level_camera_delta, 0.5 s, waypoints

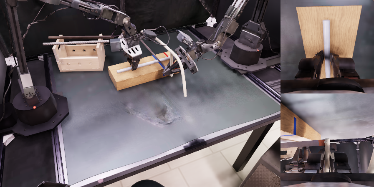R 97 509 674, -87 42 -24, 25 -4 -97, 1. L -35 533 747, 13 99 5, -38 0 92, 13. Camera 596, -1 68 73, 100 1 0

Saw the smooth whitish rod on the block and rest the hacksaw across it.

R486498544497502499499 L501501504500499500487
